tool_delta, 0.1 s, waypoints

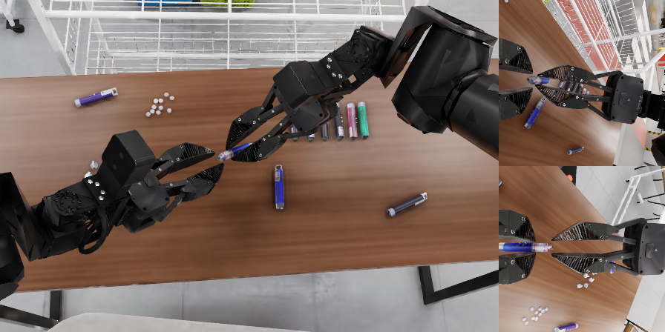R 18 775 305, -66 69 -28, -51 -15 85, 13. L -17 762 281, 70 50 51, 60 0 -80, 19. Camera 901, 5 94 34, 100 -5 0

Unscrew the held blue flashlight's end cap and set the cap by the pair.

R500500499500500501487 L501500503500500499501
